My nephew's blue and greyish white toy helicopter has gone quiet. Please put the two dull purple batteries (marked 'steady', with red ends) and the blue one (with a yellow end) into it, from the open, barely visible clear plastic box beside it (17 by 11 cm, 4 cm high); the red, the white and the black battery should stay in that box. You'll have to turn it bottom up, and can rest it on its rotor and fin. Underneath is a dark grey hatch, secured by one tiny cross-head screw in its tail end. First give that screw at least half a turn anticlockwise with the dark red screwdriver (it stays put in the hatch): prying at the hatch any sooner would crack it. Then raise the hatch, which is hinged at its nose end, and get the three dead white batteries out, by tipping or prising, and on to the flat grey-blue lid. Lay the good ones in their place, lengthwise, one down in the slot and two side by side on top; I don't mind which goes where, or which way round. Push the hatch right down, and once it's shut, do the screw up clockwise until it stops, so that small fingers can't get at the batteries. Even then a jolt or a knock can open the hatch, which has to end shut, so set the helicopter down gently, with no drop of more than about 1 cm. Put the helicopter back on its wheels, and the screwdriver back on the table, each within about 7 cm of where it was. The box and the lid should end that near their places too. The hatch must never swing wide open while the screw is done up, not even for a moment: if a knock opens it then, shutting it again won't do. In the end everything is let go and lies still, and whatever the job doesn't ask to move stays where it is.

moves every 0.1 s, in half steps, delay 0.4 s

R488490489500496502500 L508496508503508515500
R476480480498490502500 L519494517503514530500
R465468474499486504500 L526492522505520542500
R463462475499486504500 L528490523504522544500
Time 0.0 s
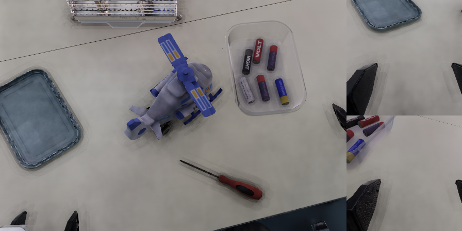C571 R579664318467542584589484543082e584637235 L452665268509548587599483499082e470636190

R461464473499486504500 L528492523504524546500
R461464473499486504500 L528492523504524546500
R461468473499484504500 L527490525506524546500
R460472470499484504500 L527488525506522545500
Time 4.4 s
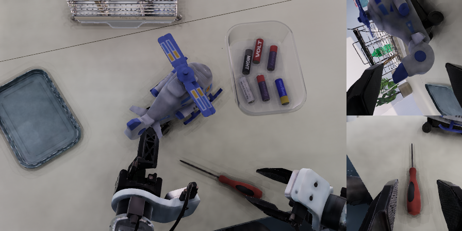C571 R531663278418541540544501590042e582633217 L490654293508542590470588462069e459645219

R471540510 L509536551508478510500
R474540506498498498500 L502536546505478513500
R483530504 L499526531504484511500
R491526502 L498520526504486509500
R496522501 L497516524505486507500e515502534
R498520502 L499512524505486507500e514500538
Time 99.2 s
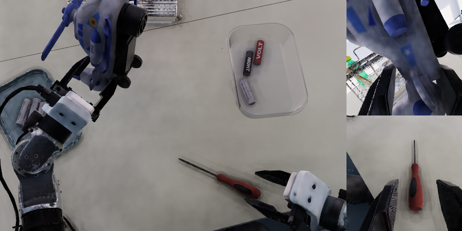C571 R531664278417541539543501590041e592624226 L477638321559485579575545452040e461643242

hold
hold
hold
R486512507
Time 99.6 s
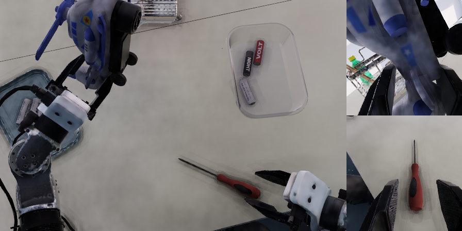C571 R531664278417541539543501590041e592624226 L475637321558484580577545454040e461643242

R475520513
R479522512
R484528507497504497500
R486526507
R484526509
R491520504
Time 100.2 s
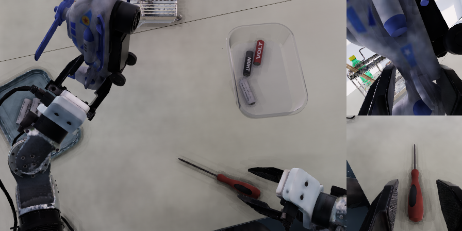C571 R528665279417539539542500591041e591627227 L475637321557484580577545454040e461643242

R496518501
R500518502
R500520502
R498518502
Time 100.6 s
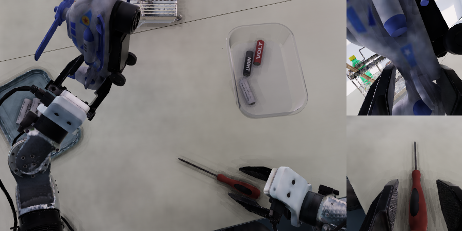C571 R525669280417540540544501590041e589630229 L475637321557484580577545454040e461643242

R498520502
R500516502
R500512500
R500506500
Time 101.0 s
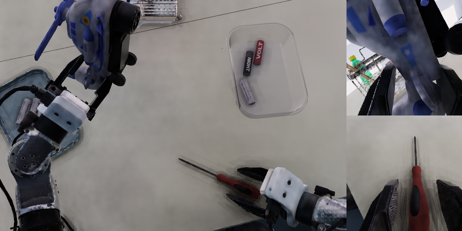C571 R525672280418541540544501590041e588632229 L475637321557484580577545454040e461643242

hold
hold
hold
hold
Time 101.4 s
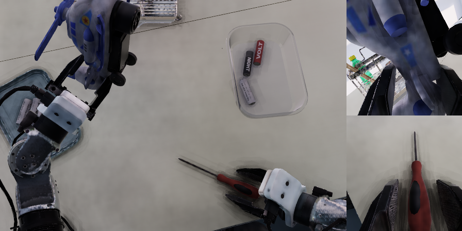C571 R525674281418541540544501590041e587633229 L475637321557484580577545454040e461643242

hold
R500502498498500500460
R500502498498500500460
R500502498498500500472
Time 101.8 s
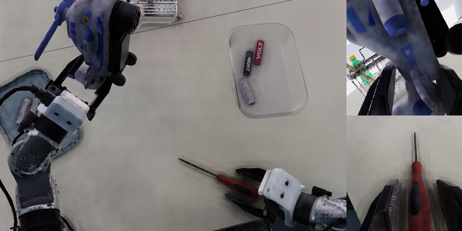C571 R525674281418540540544501590041e587633229 L475637321557484580577545454040e461643242

R500502500498500500483
R502502500498500500483
R502502500498500500483
hold
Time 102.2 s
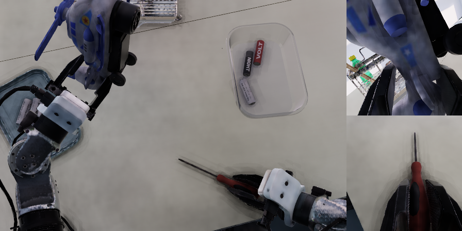C571 R525674281418540540544501590018e587633229 L475637321557484580577545454040e461643242

hold
hold
hold
R510474500516500493490
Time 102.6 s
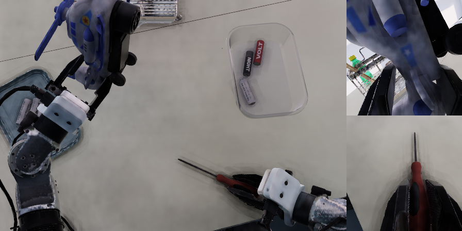C571 R525674281418540540544501590018e587633229 L475637321557484580577545454040e461643242

R518446500530498486490
R518424504545496484490
R508410512552492487490
R502420517554492490490
R500432516552492487490
R496446518552494489490
R494456515552494487490
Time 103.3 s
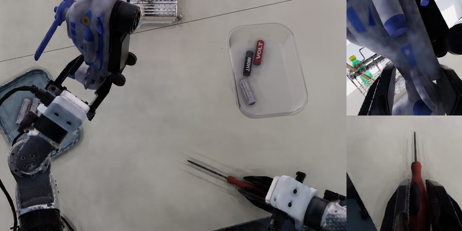C571 R529668280422544544542486589018e590627227 L475637321557484580577545454040e461643242

R493462515552494487490
R493462515550492487490
R493464513550492487490
R491464510550492487490
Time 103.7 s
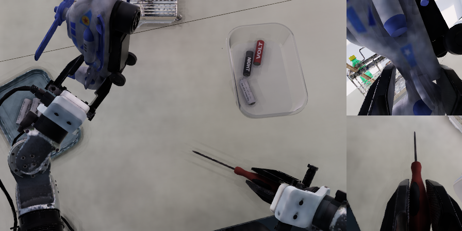C571 R531660282425539553537458583018e592623225 L475637321557484580577545454040e461643242

R491466510550492487490
R491470510548492486490
R491472510546492486490
R492472508546494486490
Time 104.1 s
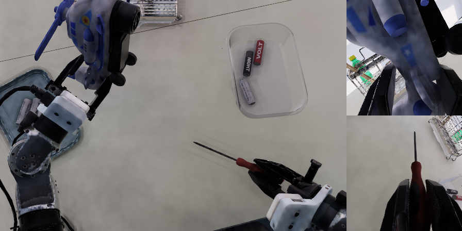C571 R531656285427531561529434569018e592623224 L475637321557484580577545454040e461643242

R490474508546494486490
R488474508546492486490
R488478509546492486490
R488478509546492486490
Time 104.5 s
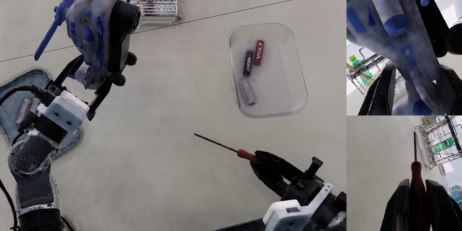C571 R531653288428522566520415549018e591624224 L475637321557484580577545454040e461643242

R486480509546494486490
R486480507544494486490e484524500
R484482509544494486490
R484482509547494484490
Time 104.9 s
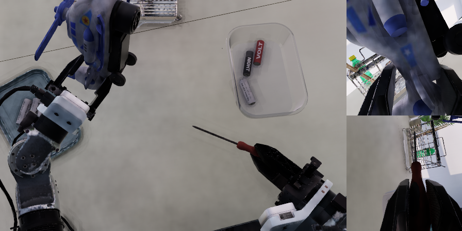C571 R531649291428511569510404525018e590627224 L475637321557484580577545454040e461643242

R483482511547494484490
R482484508545494484490
R480484508545494484490
R480486508545494484490
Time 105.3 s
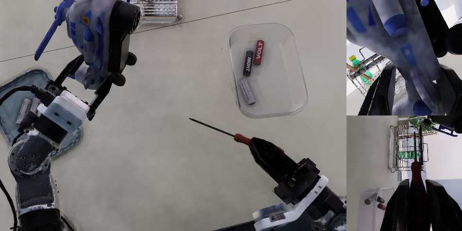C571 R529647293428500570500400500018e588630225 L475637321557484580577545454040e461643242

R480486508545494484490
R480486508544494486490
R477486509544494486490
R477488511545494484490
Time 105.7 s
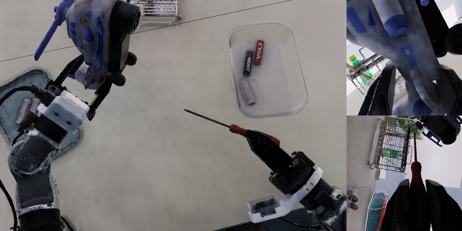C571 R527644296427489567490404473018e585634228 L475637321557484580577545454040e461643242

R475488511545494484490
R475488511545496484490
R471486512544496486490e492510545
R470486514545496484490e494506552
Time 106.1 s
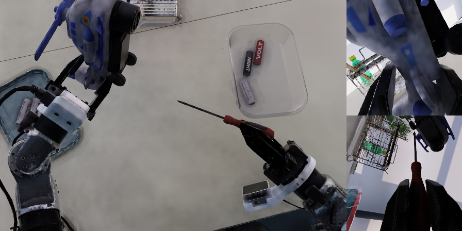C571 R525642299425479562482416449018e582638231 L475637321557484580577545454040e461643242

R468486513545496484490
R466486513542496485490
R466486513540496487490
R471490512536496488490
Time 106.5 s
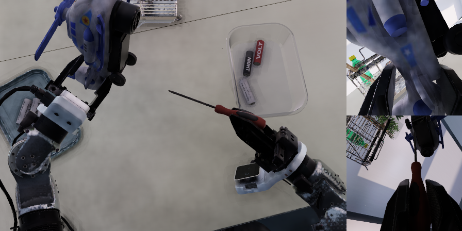C571 R521639302422471555475434429018e580641238 L475637321557484580577545454040e461643242

R475492509529498490490
R483496502518498494490
R485496503515498495490
R485494505515496495490
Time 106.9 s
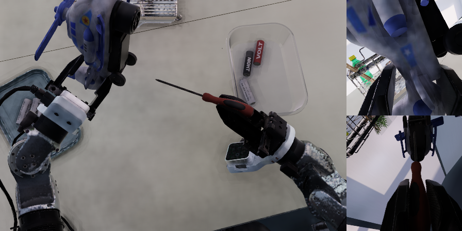C571 R517637306419465546470457415018e578641247 L475637321557484580577545454040e461643242

R482490508520496494490
R480490506520496492490
R482492506520498492490
R487494503512498494490
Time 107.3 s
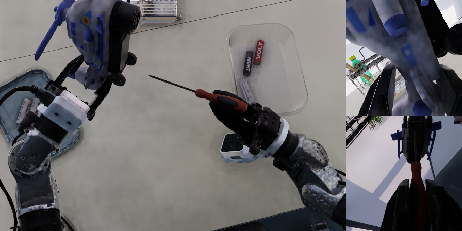C571 R515636307417463543468468411018e578640253 L475637321557484580577545454040e461643242

R491496502507498497490
R494494501
R494492501
R494492501
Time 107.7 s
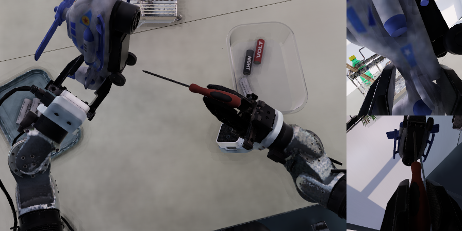C571 R512635308416462538468479408018e576638258 L475637321557484580577545454040e461643242

R492492500
R494494501
R496496499
hold
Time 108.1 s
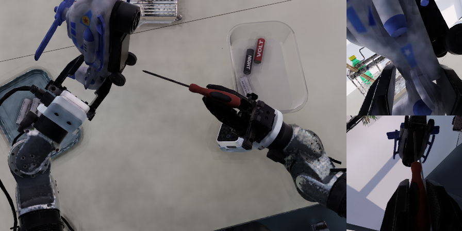C571 R512636308416462538467480408018e576638259 L475637321557484580577545454040e461643242

hold
hold
R492498498
R485498494499500504490
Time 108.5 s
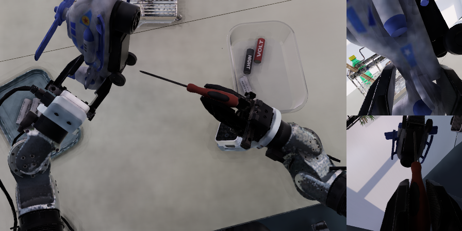C571 R511635308415462537469481407018e576638259 L475637321557484580577545454040e461643242

R479500491
R482502490
R489504493
R491502496
R488496499e495488521
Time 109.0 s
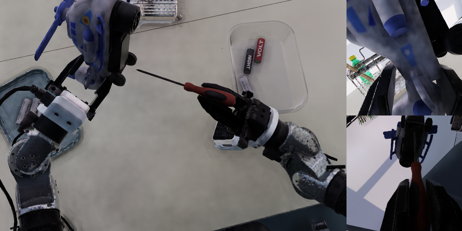C571 R510634308415461537469481407018e575638260 L475637321557484580577545454040e461643242

R485494501e494486527
R492500500
R500506500
R504506501
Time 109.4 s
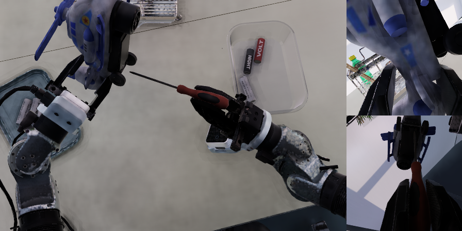C571 R507634307415461536469481407018e574638262 L475637321557484580577545454040e461643242

R503504503
R503504503
R503504503
R502502502
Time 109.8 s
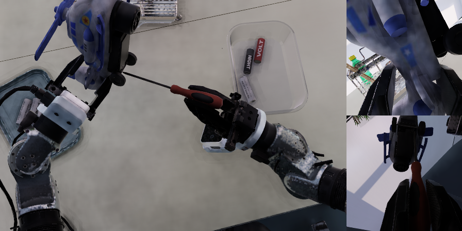C571 R506633307415461535470481407018e574636264 L475637321557484580577545454040e461643242

hold
hold
hold
hold
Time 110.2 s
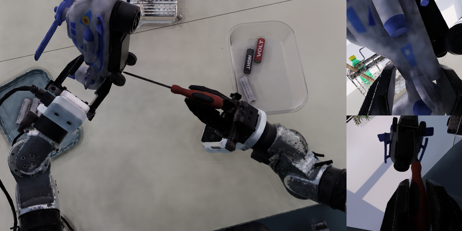C571 R506634307415461536469481407018e574636264 L475637321557484580577545454040e461643242

R498500500
R496498501
R494496501
R492496500
R489496502e491488523
R487494501e489484528
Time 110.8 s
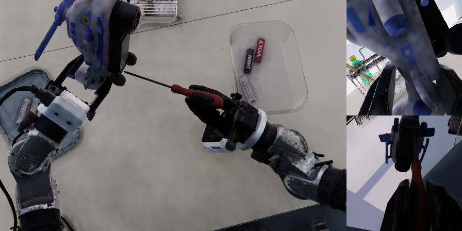C571 R506634307415461537469480407018e574636265 L475637321557484580577545454040e461643242

R491498502
R492500498
R494500501
R494498501
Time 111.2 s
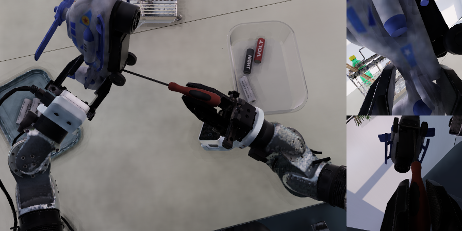C571 R504633308415462536469481407018e573635266 L475637321557484581577545454040e461643242

R494498499
R496498499
R496496499
R496498499e494496509
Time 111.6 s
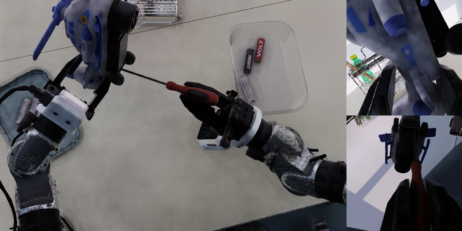C571 R504633308415462537468480407018e573634268 L474637322556484581577544455040e461643242

R496498499
L504500499
L504500499
hold
R495498503486498507490
R489500504470498514490
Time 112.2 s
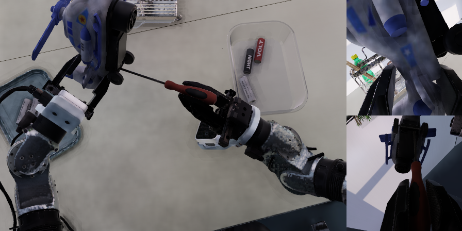C571 R503633308415462537469480407018e572633269 L474637322556484581578544455040e461643242

R483500504457496517490
R481500504451496517490 L504502499
R485500503451496517490 L509502498
R489500502451496517490 L513504497500506502490
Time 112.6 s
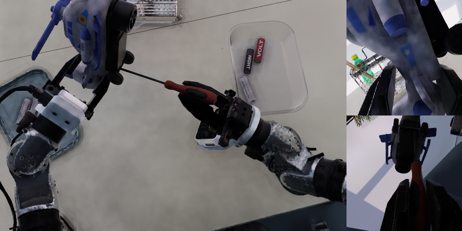C571 R503633308416461538469477408018e572633269 L474637322556484581578544455040e461643242

R492500500451496517490 L515502495502508502490
R494498501451496517490 L515502495502508502490
R494498499451496517490 L517500496502508502490
R494496499453496518490 L517498496502508502490
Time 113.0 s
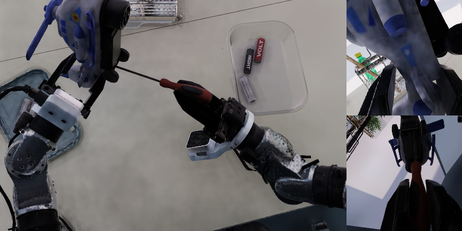C571 R502633309419464547474450417018e573633269 L472637322554483583579544457040e461643242

R494496499453496518490 L517498496502508502490
R494496499453496518490 L517498496502508502490
R494494499453494518490 L517498496502508502490
R494494499453494518490 L517498496502508502490
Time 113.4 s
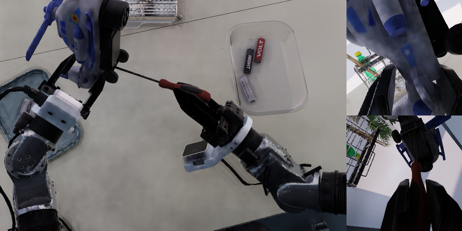C571 R502634310422471556481426435018e575633268 L472637322554484583579543457040e461643242

R494494499453494518490 L519498496502508502490
R495496497452496520490 L519498496502508502490
R495494497454496520490 L519498496502508502490
R495494497455496518490 L519498496502508502490
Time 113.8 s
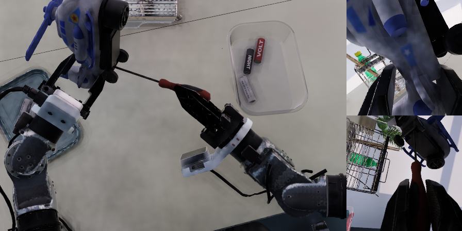C571 R502634310424480561489410458018e576632267 L472637322554483583580543457040e461643242

R495492497455496518490 L519498496502508502490
R495492497455496518490 L519498496503508505490
R495492497454494520490 L517496496503508503490
R495492497454494520490 L519496496503508503490
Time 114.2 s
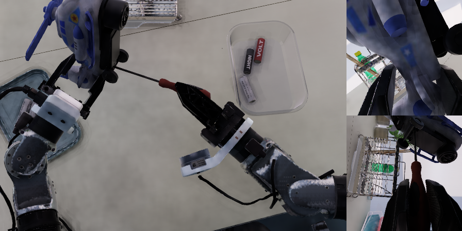C571 R502635310425490565499401485018e578632266 L472637322554484583580543457040e461643242

R495492495454494520490 L517496496502508502490
R495490495454496520490 L519496496502508502490
R493490494456496521490 L519496496502508502490
R493490494456494521490 L517498496503506503490
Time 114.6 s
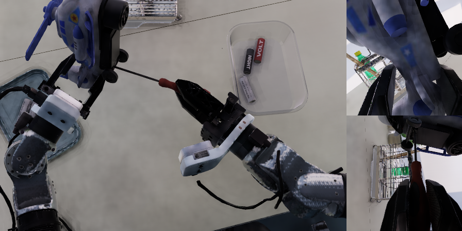C571 R502635310425502566509401513018e578631266 L472637322554484583580543457040e461642242

R493490494456494521490 L517498496503506503490
R493488494456494521490 L517498496503506503490
R495490495454496520490 L517498496502506502490
R495488495456496521490 L517498496502508502490
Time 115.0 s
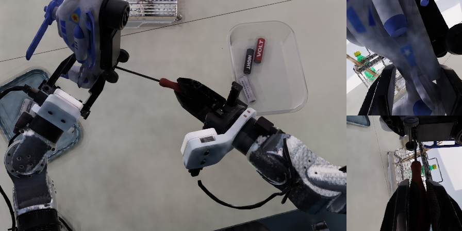C571 R502636310424512563518410539018e578632265 L472637322554484583579543457040e461642242

R495488495472496516490 L517500496502508502490
R495488497488496509490 L517502496502508502490
R495488497501496506490 L517500496502506502490
R492488498503498505490 L517500496502506502490
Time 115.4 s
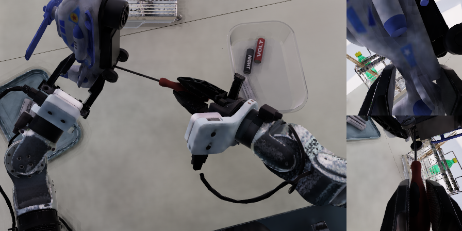C571 R501636310421521558526426563018e577633265 L472637322553483583580543457040e461642242

R492488498503498505490 L517500496502506502490
R493488496 L515502495500506502490
R495488497 L517502496500508502490
R495488497 L517502496502508502490
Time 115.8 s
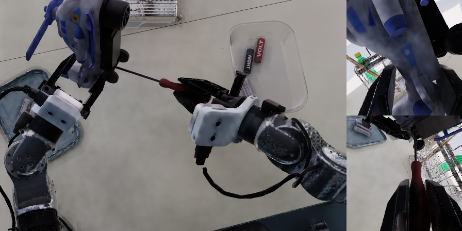C571 R502636310420524555528434570018e577634265 L472637322554483582579543457040e461642242

R495488497503498503490 L517502496502508502490
R495488497505498503490 L517500496502506502490
R494486499505498505490 L517500496502506502490
R492486498505498505490 L517498498502506502490
